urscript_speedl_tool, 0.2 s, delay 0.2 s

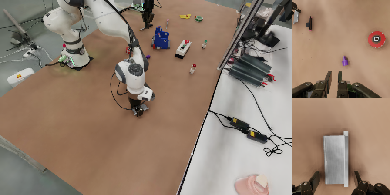R -11 854 529, 2 100 -2, 52 -3 -85, 69. L 48 631 1116, 1 88 -48, -49 42 76, 16. Camera 863, 5 80 60, 100 -6 0

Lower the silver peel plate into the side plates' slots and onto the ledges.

speedl(in_tool([0.001, -0.003, 0.000, 0.03, 0.01, 0.00]), a=5) # right
rq_move(171) # right
speedl(in_tool([0.000, 0.000, 0.000, 0.00, 0.00, 0.00]), a=5) # left
rq_move(211) # left
